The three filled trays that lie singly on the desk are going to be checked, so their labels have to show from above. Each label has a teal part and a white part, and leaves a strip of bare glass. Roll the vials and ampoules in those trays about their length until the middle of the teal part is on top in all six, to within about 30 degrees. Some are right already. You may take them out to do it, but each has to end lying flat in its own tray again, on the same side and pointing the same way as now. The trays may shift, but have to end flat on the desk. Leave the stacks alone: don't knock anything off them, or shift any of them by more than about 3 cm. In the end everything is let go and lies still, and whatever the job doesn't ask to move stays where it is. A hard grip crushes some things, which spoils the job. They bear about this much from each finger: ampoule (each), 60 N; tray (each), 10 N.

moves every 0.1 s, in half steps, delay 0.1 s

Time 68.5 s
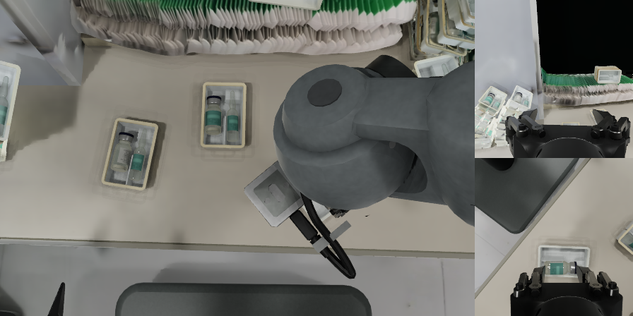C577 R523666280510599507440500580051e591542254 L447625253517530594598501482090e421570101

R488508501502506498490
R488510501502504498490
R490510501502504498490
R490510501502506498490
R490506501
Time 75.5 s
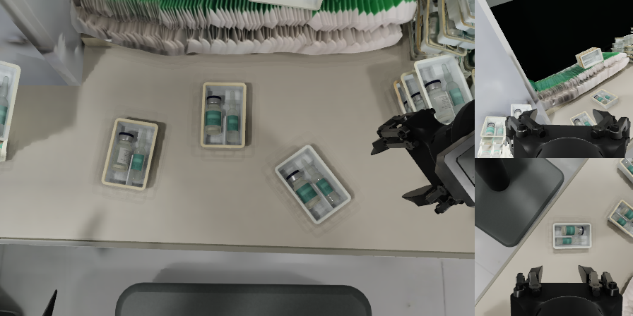C577 R542648280483598506443486581060e620527229 L444629254532530590578545457090e396565113

L497508512521544549500e404470572
L503510512521548551500e405464584
L507508514525554553500e405460596
L515508511527560551500e412456607
L519512511527562551500e419452619
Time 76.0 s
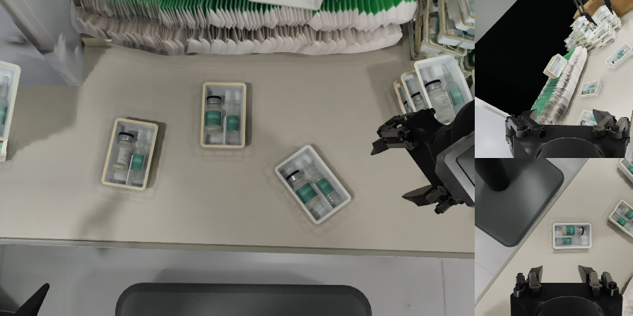C577 R542648280483598506443486581060e620527229 L446630257555531578531579446090e374557132

L524514507529566550500e429448630
L528516500529572548500e440444640
L526522496527576547500e454442647
L524528495527578545500e471442652
L518532493525580545500e487440657
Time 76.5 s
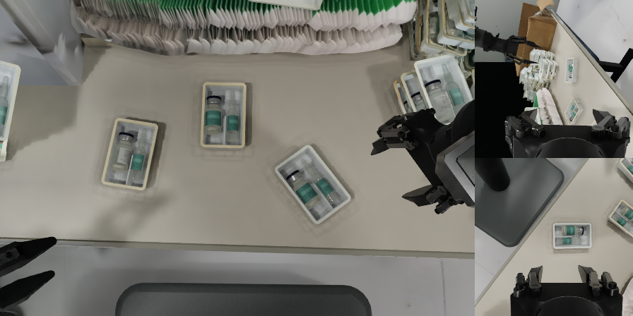C577 R542648280483598506443486581060e620527229 L454635257579545542463589473090e359543167

L512534493523580543500e503440658
L506534498522582541500e521440659
L496538502523582543500e537442654
L491534513521580543500e553446645
L487530521518578541500e566450638
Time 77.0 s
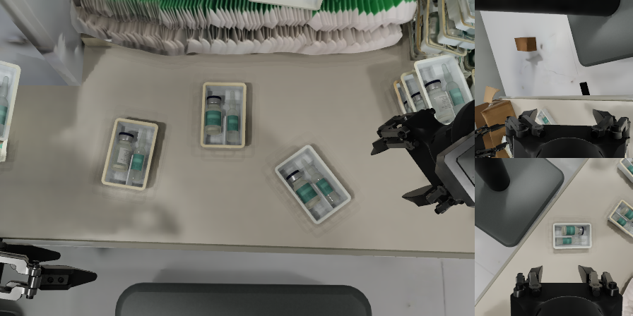C577 R542648280483598506443486581060e620527229 L456645255565575491433563539090e365526210

L486526531518574539500e578452630
L486522541518570539500e587458619
L493516550518568539500e596462609
L499510560518564537500e602468598
L508504566518560535500e603474584
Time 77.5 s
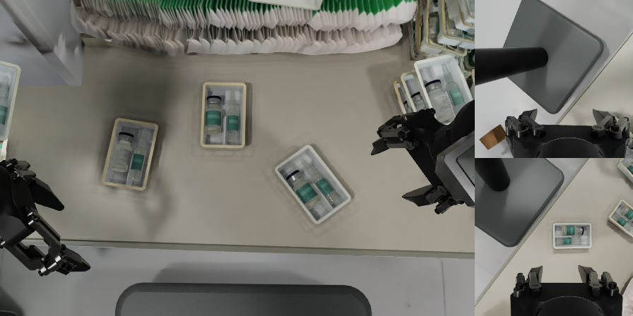C577 R542648280483598506443486581060e620527229 L453650265522595476458531585090e387516240

L516500569518556531500e604478572
L526494569518552529500e602482560
L530492566518546527500e597486548
L538490560515542523500e592488539
L539488554515536521500e584490531
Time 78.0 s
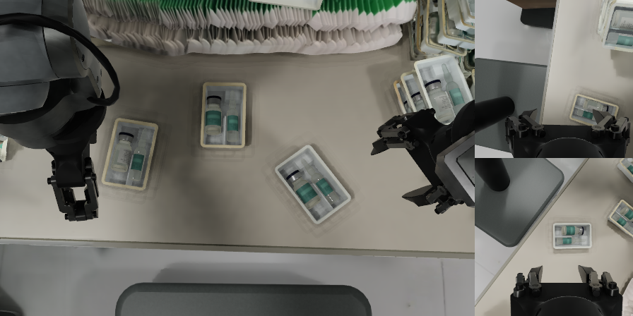C577 R542648280483598506443486581060e620527229 L457649281490599488492511599090e410511255

L541488548515530517500e574494524
L538490540511526513500e561496516
L532492530509520510500e549498511
L525492523508514508500e535498508
L515494513504508504500e520498505
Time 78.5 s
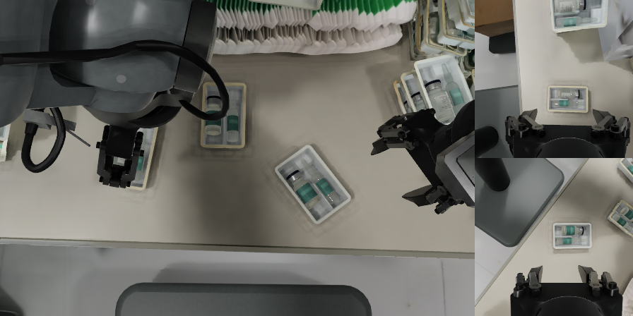C577 R542648280483598506443486581060e620527229 L466646292475597504516500599090e426509260

L508498506e510500501
hold
hold
hold
hold
L500522500500500502471
